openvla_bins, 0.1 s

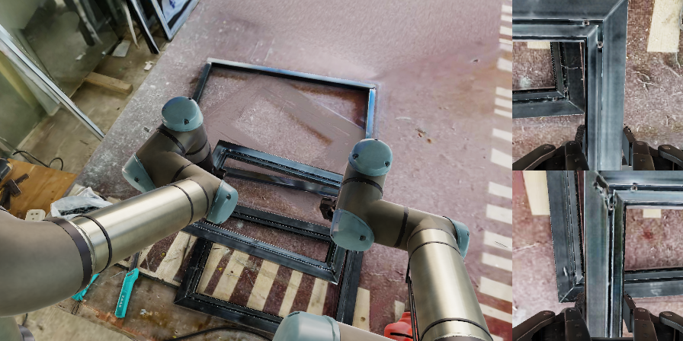R 213 136 1028, 1 52 86, -94 -29 19, 42. L -133 32 1096, 4 46 89, -94 -29 19, 41. Camera 1011, 0 -54 -84

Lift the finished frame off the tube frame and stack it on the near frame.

129 142 119 128 126 126 5 128 145 117 128 127 126 5
